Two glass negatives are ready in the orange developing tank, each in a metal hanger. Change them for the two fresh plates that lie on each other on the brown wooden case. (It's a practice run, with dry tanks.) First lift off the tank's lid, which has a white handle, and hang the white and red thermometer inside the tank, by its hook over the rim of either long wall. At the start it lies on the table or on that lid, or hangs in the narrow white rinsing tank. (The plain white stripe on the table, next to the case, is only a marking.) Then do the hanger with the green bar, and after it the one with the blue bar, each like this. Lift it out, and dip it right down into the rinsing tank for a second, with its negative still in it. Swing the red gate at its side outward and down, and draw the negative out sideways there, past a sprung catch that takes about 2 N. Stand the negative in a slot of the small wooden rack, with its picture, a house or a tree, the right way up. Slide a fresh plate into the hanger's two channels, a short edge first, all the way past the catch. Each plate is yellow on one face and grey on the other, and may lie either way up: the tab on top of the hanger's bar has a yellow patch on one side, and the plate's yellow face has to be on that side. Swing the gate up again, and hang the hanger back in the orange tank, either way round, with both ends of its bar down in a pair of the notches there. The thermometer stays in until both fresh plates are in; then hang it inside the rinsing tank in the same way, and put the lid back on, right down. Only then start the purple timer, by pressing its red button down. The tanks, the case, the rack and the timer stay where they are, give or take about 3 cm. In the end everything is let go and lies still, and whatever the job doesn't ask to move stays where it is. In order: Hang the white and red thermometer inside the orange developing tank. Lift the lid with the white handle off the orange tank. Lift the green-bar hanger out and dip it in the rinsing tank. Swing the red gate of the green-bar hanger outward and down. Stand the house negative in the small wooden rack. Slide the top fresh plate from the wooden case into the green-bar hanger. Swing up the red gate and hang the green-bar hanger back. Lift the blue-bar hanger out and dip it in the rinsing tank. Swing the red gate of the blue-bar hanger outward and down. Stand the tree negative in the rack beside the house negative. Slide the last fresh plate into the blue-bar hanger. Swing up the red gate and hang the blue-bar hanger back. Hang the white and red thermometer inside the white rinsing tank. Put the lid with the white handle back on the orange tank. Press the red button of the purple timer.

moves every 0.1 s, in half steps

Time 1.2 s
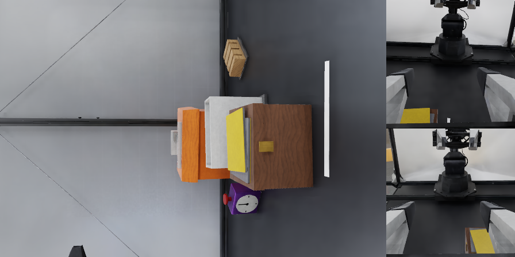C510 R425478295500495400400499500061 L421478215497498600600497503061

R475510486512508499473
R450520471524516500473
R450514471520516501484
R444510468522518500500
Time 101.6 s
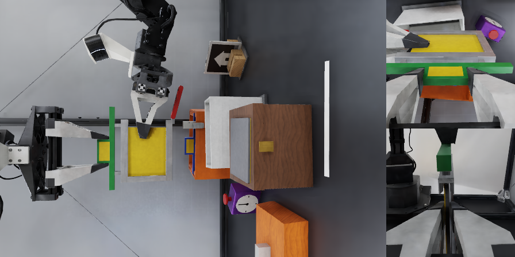C510 R380500246498484401400495503004 L382485241499600500499500400040

hold
hold
hold
hold
hold
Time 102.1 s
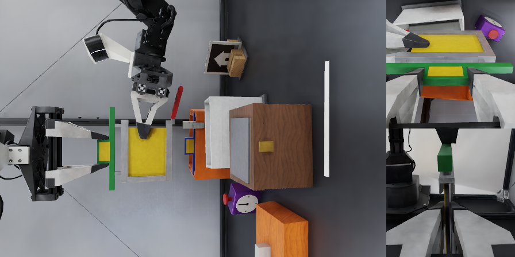C510 R380500246498485401400495503004 L382485241499600500499500400040

hold
R502498500500498500518
R502498500500498500518
R502498500500498500513
hold
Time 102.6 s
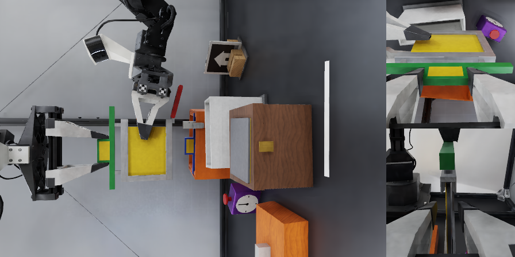C510 R380500246498486401400494503020 L382485241499600501499501400040

hold
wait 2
R498498526514502499500
R498498552530504500500
R493500579534506502500
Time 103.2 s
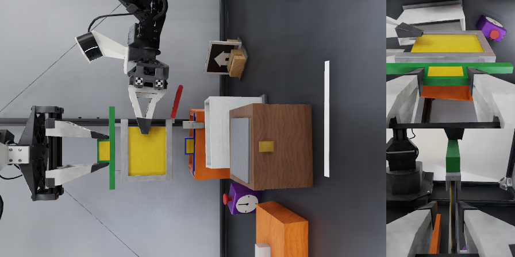C510 R381500248499493400400494501020 L382485241499600501499501400040

R486506589530506504500
R487512577522504502500
R487518575512504501500
R489526579
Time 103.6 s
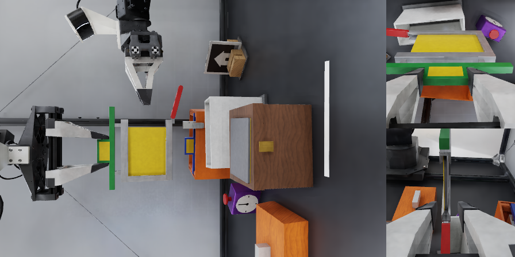C510 R379501261497507400400492502020 L382485241499600501499501400040

R488528583
R487548567
R491568549
R494578532
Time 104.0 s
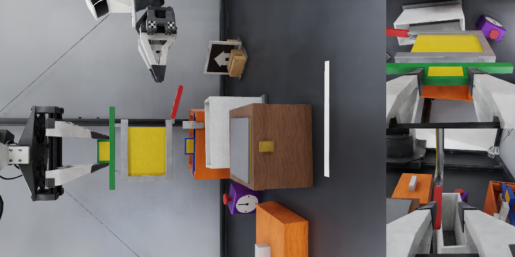C510 R377509272497507400400491503020 L382485241499600501499501400040

R497586514
R494592502
R496586496502502494500
R498548470
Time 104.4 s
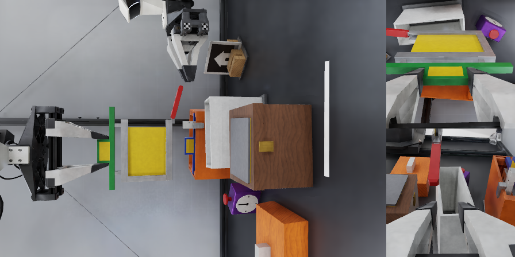C510 R376522272496507400400492504020 L382485241499600501499501400039

R502514444
R509474457
R511452485
R502430504
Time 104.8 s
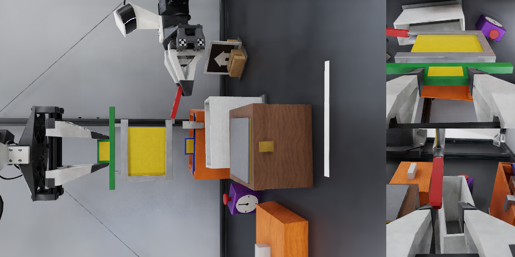C510 R377518266497508400400494503020 L382485241499600501499501400040

R500420504
R499424488
R498428472
R502450466
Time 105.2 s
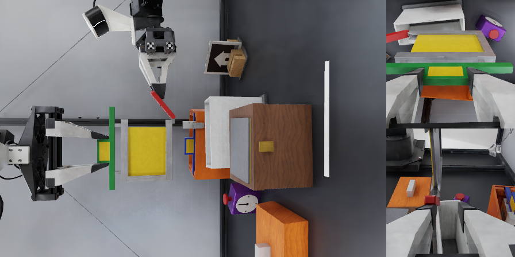C510 R376507263496508400400494504020 L382485241499600501499501400040

R506470468
R502480474
R503486480
R501490482
